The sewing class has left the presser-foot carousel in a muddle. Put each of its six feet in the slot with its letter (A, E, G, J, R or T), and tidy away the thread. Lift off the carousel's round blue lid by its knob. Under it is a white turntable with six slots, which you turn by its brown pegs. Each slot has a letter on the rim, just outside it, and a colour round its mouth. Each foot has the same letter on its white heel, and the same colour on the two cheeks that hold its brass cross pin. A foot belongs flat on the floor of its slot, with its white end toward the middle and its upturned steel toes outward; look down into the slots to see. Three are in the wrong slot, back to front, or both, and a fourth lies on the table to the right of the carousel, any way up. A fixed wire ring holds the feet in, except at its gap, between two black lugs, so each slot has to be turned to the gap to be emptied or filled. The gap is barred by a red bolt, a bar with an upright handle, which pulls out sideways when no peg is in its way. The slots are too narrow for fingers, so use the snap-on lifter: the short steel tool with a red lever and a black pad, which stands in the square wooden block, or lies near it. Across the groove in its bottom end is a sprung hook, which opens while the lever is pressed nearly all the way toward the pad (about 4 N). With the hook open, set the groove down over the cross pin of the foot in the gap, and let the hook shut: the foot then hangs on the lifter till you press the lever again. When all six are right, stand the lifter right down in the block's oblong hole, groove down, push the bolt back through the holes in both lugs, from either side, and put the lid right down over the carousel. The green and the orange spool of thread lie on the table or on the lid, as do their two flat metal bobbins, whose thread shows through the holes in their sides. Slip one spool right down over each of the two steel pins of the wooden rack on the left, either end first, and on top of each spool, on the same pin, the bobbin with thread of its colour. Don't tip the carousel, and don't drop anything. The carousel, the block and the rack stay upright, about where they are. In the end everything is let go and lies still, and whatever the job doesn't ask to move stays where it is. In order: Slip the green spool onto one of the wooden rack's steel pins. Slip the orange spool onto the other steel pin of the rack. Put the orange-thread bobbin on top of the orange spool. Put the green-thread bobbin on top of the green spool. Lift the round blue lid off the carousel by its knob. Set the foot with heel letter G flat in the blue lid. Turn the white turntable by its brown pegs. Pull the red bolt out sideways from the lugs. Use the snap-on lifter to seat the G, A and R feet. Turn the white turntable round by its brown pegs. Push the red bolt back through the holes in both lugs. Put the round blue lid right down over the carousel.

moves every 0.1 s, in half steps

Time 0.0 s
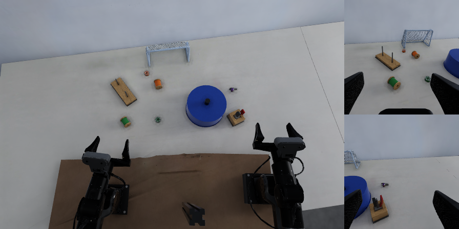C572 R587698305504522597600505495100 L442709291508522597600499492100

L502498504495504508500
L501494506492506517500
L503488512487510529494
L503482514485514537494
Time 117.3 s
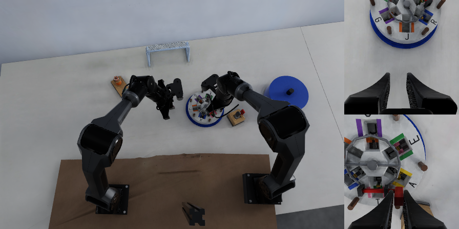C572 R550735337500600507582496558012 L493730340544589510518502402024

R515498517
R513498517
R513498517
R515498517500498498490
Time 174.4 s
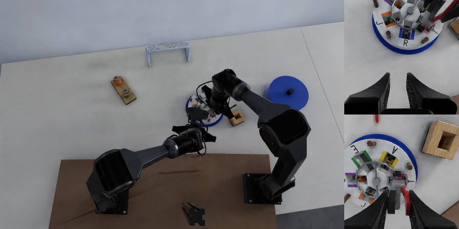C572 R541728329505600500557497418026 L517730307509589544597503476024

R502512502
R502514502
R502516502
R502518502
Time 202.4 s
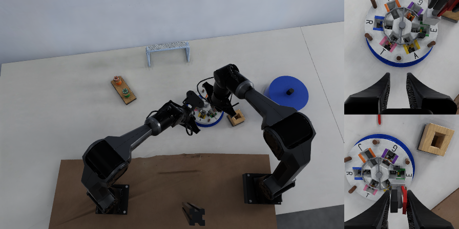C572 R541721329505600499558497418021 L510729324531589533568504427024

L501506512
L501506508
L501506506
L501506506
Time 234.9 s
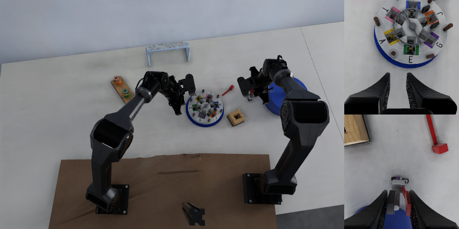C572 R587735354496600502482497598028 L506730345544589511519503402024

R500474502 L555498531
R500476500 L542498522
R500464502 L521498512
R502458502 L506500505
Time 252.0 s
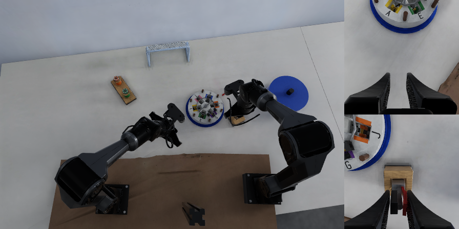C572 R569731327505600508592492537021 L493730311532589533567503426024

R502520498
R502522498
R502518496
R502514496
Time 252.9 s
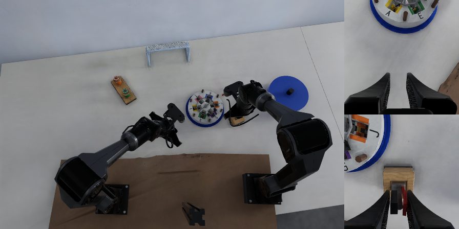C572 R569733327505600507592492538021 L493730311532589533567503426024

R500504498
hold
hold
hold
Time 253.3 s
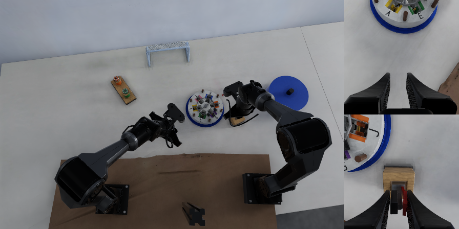C572 R569733327505600507592492538021 L493730311532589533567503426024

R500500498500500500540 L478494500500490500500
R500500500500500500540 L456486500500482500500
R500482500500500500527 L432480500500472500500
R500464500500500500508 L418478499500468500500
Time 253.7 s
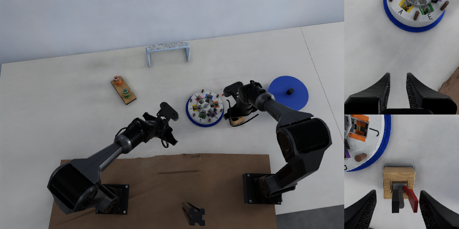C572 R569733326506600507592492538059 L486727311530588537575502434024

R500456502 L426484497500470502500
R498446504 L424484495500470502500
R497440506 L418482497500468502500
R497446506 L426484495500472502500
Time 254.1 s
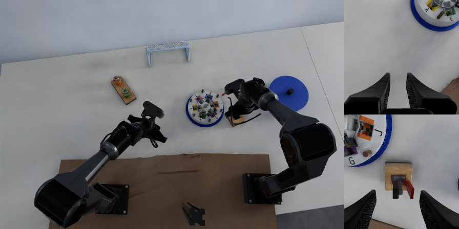C572 R569726326506600506592492539060 L474723310523587543586502449024

R497470534502496502491 L430486498500474502500
R497494562500492504491 L430486498500474502500
R495508582500488504495 L428484496500472502500
R497510560500492504500 L446490495498480502500
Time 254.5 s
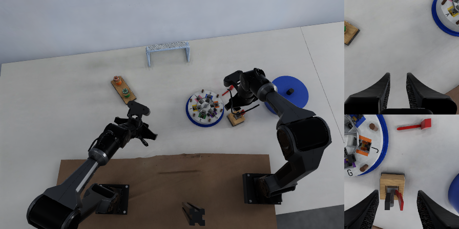C572 R569726335505600507590493544052 L464720310517587547593502463024

R497510560500492502490 L446490495498480502500
R498512570500492502490 L440488497498478502500
R497516584500488504495 L430486494498474502500
R499510562500492504500 L448490493498480502500
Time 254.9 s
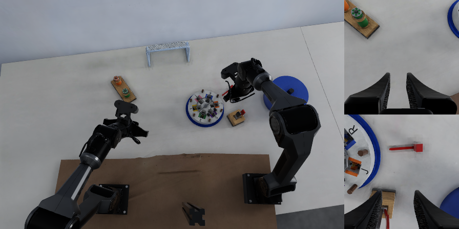C572 R568729347503600507587494549043 L455717310511586549597502475024

R499510560498492504491 L460494494498484502500
R499510560498492504491 L468496495498488502500
R499510562498492504495 L472498496498490502500
R499506554500492502500 L474498496498490502500
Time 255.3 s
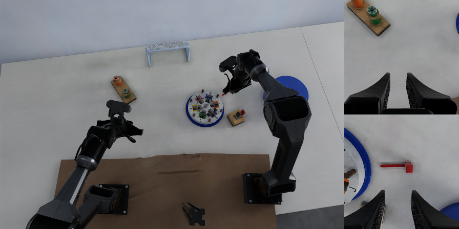C572 R568733356502600506584495554035 L450716309508586550598502482024

R498502542 L480500494498494502500
R499504534500496502500 L482500494498494502500
R500506526 L484500495
R500506522 L486500495498496502500
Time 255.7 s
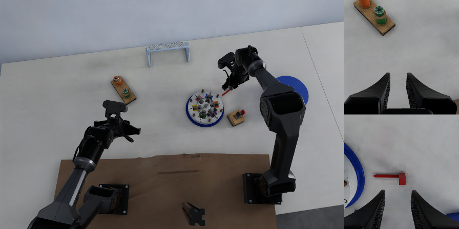C572 R568735362501600506582496557034 L448715309506586551599502485024

R500504518500500502500 L488502495
R500502518 L490502497
R501498514 L492502495
R501502510 L494502495
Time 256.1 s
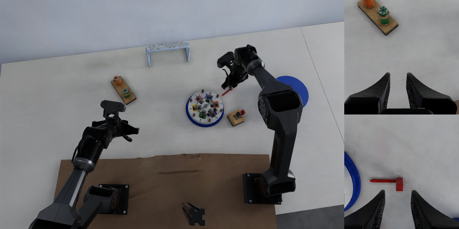C572 R568737363501600505582496558034 L447715309505586551599502487024

R501504506 L498502496
R499504506 L498504496
R499500506 L500502496
R500496504 L500502496
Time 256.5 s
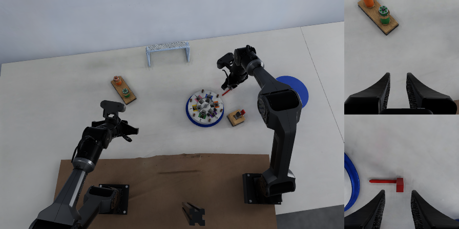C572 R568738363502600504582496558034 L446715309505586551599503486024

R499494506 L500502496
R499494506
R499494506
R502494504
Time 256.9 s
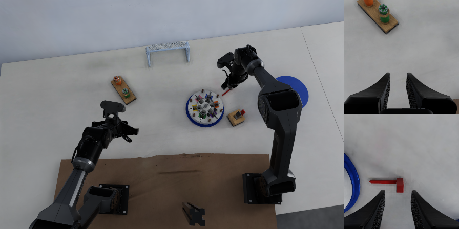C572 R568738363501600504582497557034 L446715308505587550599503486024

R502496504
hold
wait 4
R498510500
R498518500
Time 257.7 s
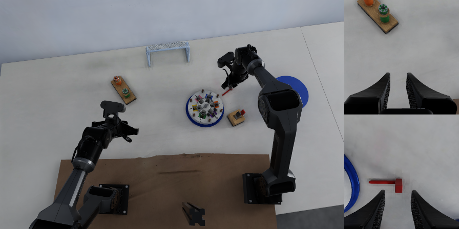C572 R568738364501600505582497557034 L446715308505587550599503486024

R498526500
R498530500500498502500
R498526496
R499526494
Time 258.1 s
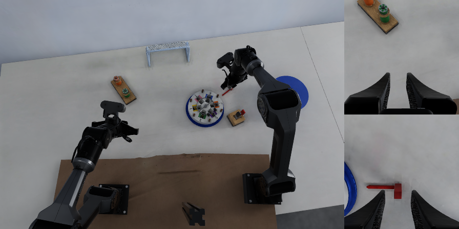C572 R568740365500600506582497557034 L446715308505587550599503486024

R501526492
R503526492
R503524492
R503522492
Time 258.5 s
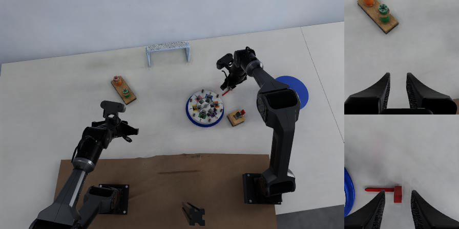C572 R568742365499600506582497557034 L446715308505587550599503486024

R503518492
R503516492
R503514492
R503514492
R503512492
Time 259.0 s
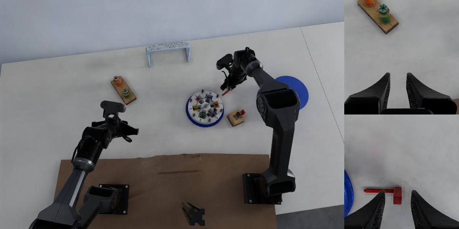C572 R568743365499600506582497557034 L446715308505587550599503486024

R501512492
R501510492
R501506494
R500504498
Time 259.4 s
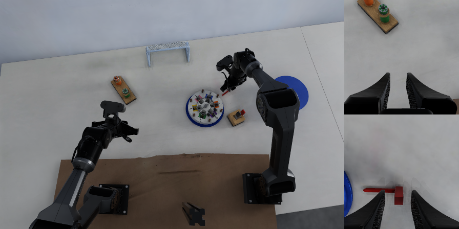C572 R568744364500600505582497557034 L446715308505587550599503486024

hold
hold
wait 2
R500498500500500500473
R500498500500500500473
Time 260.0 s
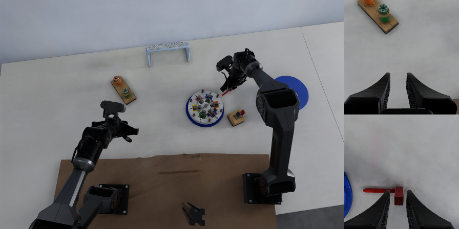C572 R568744364500600505582497557016 L446715308505587550599503486024

R500498500500500500486
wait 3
R500480500
R500462500
R493428483
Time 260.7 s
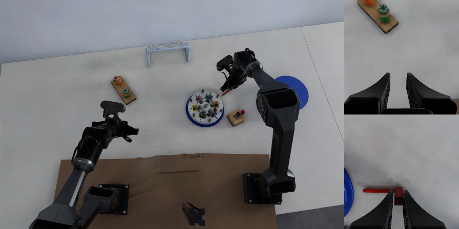C572 R568742363500600505582498557011 L446715308505587550599503486024

R487400469
R478422448
R476462434500498498490
R476492432
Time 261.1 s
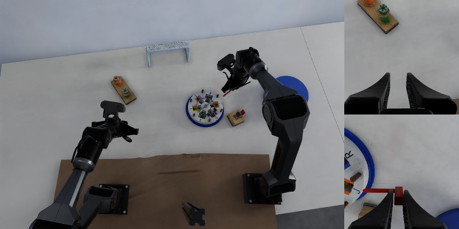C572 R565732355499600505581498558012 L446715308505587550599503486024

R479502444
R485496467
R488500479
R489504487
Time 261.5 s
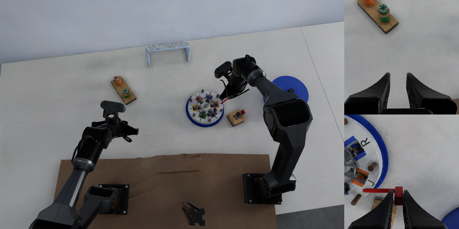C572 R563732349500600504581498558012 L446715308505587550599503486024

R489508487
R489506489
R489504491
R492502495
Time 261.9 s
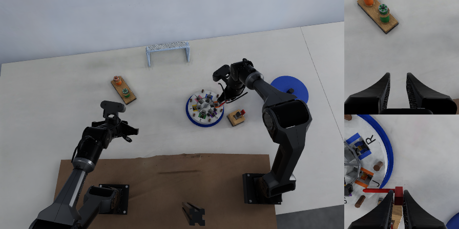C572 R561735346500600504581498558012 L446715308505587550599503486024

R490500495
R489498493
R490496495
R494496497
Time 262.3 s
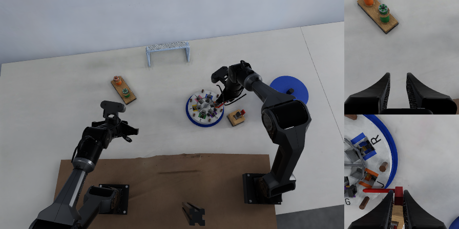C572 R560735345499600504581498558012 L446715308505587550599503486024

R498494500
R500494502
R500494502
R500494502
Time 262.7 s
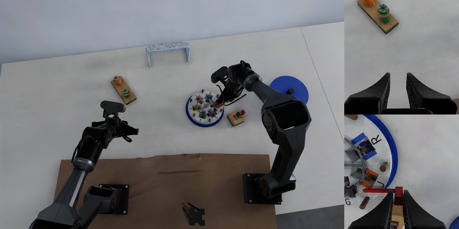C572 R560735345500600505581497558012 L446715308505587550599503486024

R498496502
hold
hold
hold
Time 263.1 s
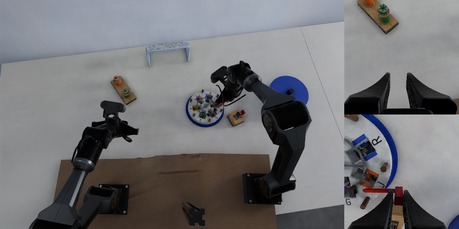C572 R560735345500600506581497558012 L446715308505587550599503486024

hold
R498500496
R495500493
R491500491
R489500491
R493500493
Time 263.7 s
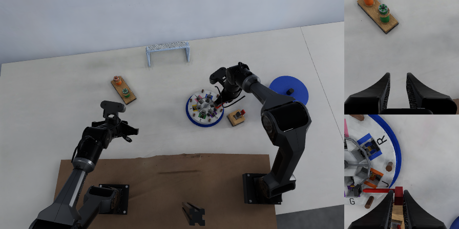C572 R558734344500600506581496558012 L446715308505587550599503486024

R498502498
R500502500
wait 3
R498500498
R495500493
R489500491
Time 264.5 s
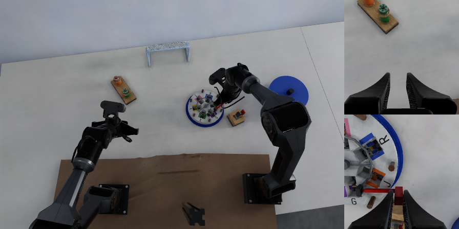C572 R558735343500600506581496558012 L446715308505587550599503486024

R485500489
R487500493
R489500493
R487500491
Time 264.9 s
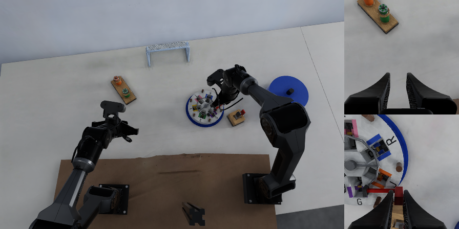C572 R556735342500600506581496558012 L446715308505587550599503486024

R489500491
R489500489500500502490
R487500489
R489500491
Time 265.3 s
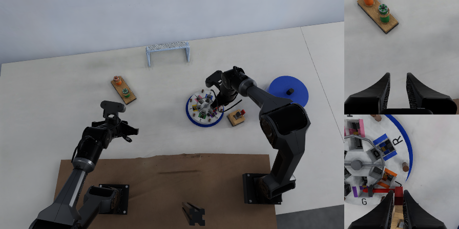C572 R554735341500600506581496558012 L446715308505587550599503486024

R487500491
R485500489
R487500489
R487500489
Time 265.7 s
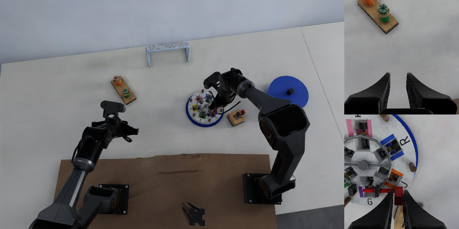C572 R552735339500600506581496558012 L446715308505587550599503486024

R485500489
R487500491
R487500491
R487500491
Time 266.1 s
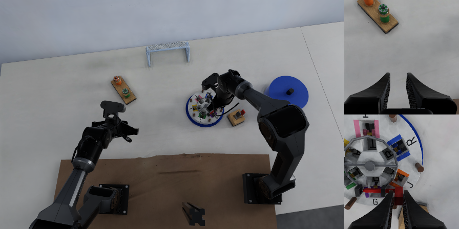C572 R550735338500600506581497558012 L446715308505587550599503486024

R487500491
R487500491
R487500489
R489500491
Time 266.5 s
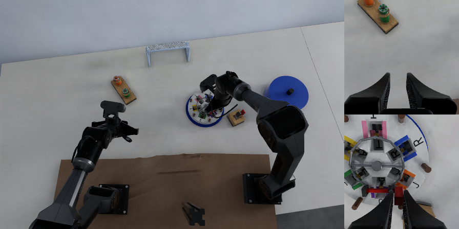C572 R549735336500600506581497558012 L446715308505587550599503486024

R493500493
R496500498
hold
hold
R498500500500500500520
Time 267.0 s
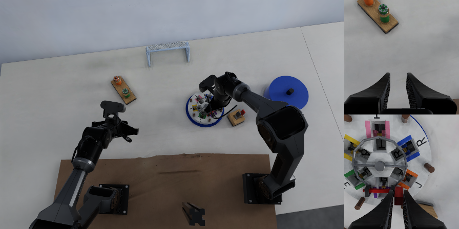C572 R548735336500600506581497558014 L446715308505587550599503486024

R498500498500500500520
R500500500500500500514
hold
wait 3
R500472500
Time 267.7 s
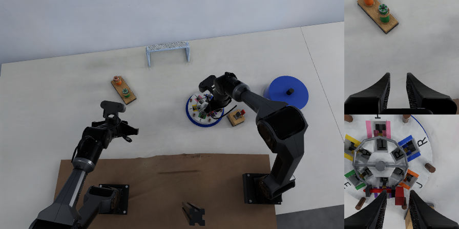C572 R548734336500600506581497558030 L446715308505587550599503486024

R500444500
R528438506504512500500
R555446511506522501500
R569460514506528501500
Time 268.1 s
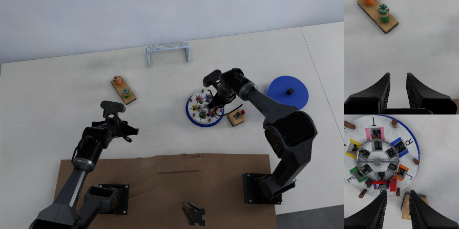C572 R551726338499599510585495553030 L446715308505587550599503486024

R581470511504530500506
R585476510504532500506
R580480507504530500500
R580482507506530501500
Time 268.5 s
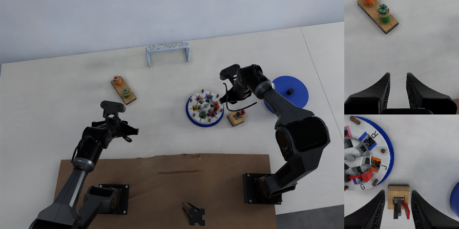C572 R564721339500599514593494538035 L446715308505587550599503486024

R584484509506532501500
R575486511506530501500
R577488515508530501505
R581488515510532503505
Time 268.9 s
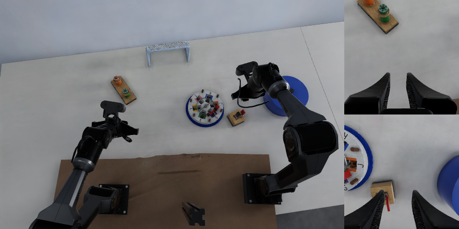C572 R577719341503598517598494521038 L446715308505587550599503486024

R575490513510530503500
R577490515510530503500
R579490515510532503500
R571492514508530503500
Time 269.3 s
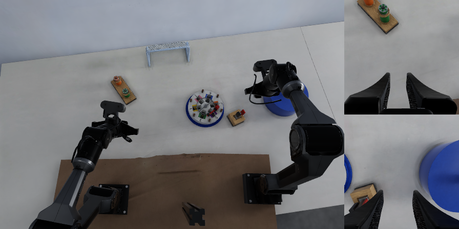C572 R590718342506598521600493504039 L446715308505587550599503486024

R573492516510532503506
R577490519510532503506
R572490520512530503500
R576494523512532503500
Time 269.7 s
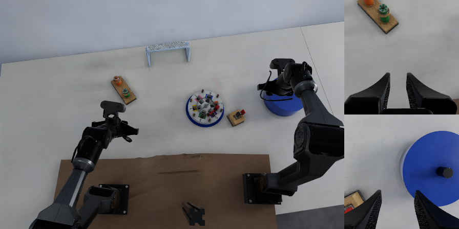C572 R602716344510596525599493488044 L446715308505587550599503486024

R578498525512534505500
R572500524510532505500
R568502524510530503500
R562504522510526503500
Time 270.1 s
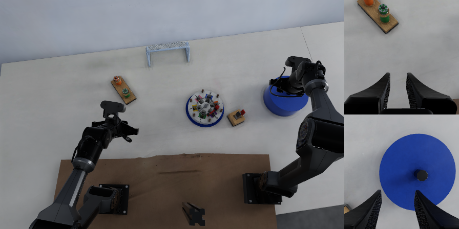C572 R613717346513595527596495471044 L446715308505587550599503486024

R558506521510524503500
R551506519508520503500
R537504515506516503500
R527506514506512503500
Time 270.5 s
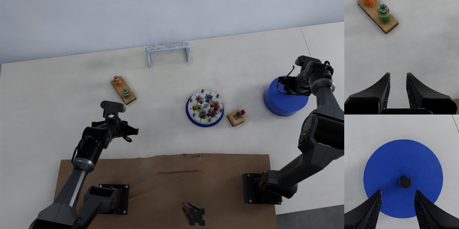C572 R620718347516595528593496462044 L446715308505587550599503486024

R523510514506510503500
R521512514506510503500
R519512514504510502500
R517510512504508502500
